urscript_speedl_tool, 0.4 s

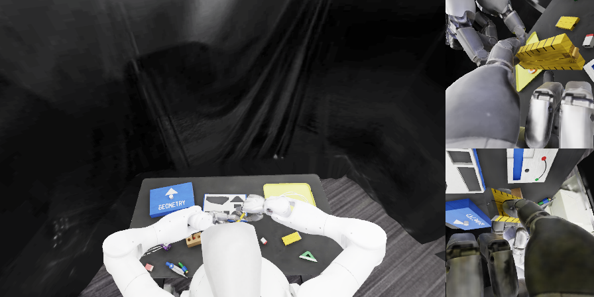R 66 1034 456, -35 94 2, 71 28 -65, 8, tips -40 -88 193, -40 -102 194, -22 -77 99, -3 -78 93, 16 -85 82. L 37 1044 436, 97 14 -20, -10 97 21, 55, tips -55 61 200, -55 126 199, -28 75 100, -8 77 94, 9 86 86. Camera 1231, -2 75 66, 100 3 0

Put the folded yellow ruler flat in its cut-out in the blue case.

speedl(in_tool([0.000, 0.000, 0.000, 0.00, 0.00, 0.00]), a=5) # right
rq_move(255) # right
set_thumb([0.000, 0.000, 0.000]) # right
set_index([0.000, 0.000, 0.000]) # right
set_middle([0.000, 0.000, 0.000]) # right
set_ring([0.000, 0.000, 0.000]) # right
set_little([0.000, 0.000, 0.000]) # right
speedl(in_tool([0.000, 0.000, 0.000, 0.00, 0.00, 0.00]), a=5) # left
rq_move(211) # left
set_thumb([0.010, 0.021, -0.004]) # left
set_index([0.008, -0.021, -0.003]) # left
set_middle([0.000, 0.000, 0.000]) # left
set_ring([0.000, 0.000, 0.000]) # left
set_little([0.000, 0.000, 0.000]) # left
